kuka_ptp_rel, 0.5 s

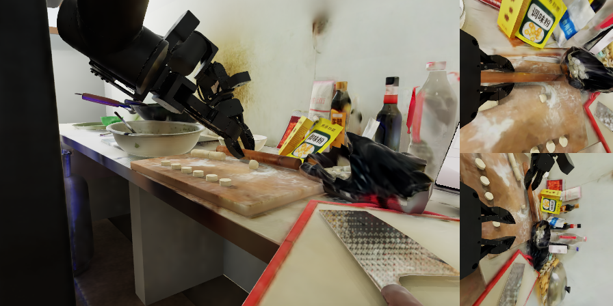R joints 21 -36 70 -108 -23 -20 -76, 160 -117 135, 81 -16 -57, -20 -98 0, 34. L joints -21 38 -60 -95 -11 32 -36, 368 90 43, 19 -41 -89, -98 -5 -18, 29. Camera -216 -619 208, 59 79 -18, 80 -60 0

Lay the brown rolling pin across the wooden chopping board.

R: GRIP(35.4)
L: PTP_REL {A1 -0.36, A2 0.25, A3 -0.54, A4 -0.19, A5 0.55, A6 0.18, A7 0.39}
L: GRIP(0.0)
